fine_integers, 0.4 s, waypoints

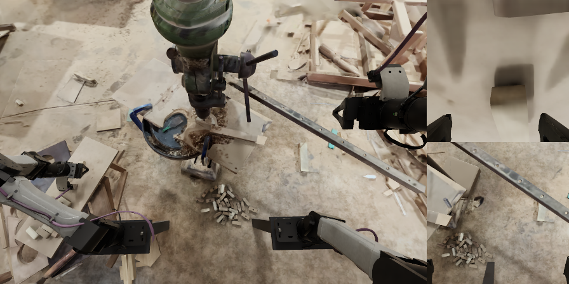R 280 -356 310, 50 1 -86, 1 -100 0, 90. L 267 626 -200, 24 -10 -96, 14 99 -7, 61. Camera 58 1 718, 35 -2 -94, -2 -100 1
27989,-35623,31010,-30292,-187,-8169,8960,26699,62612,-19957,1830,28821,-1295,6138

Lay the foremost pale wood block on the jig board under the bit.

27986,-35621,31011,-30292,-188,-8167,8960,26762,63748,-20106,1743,28940,-375,5570
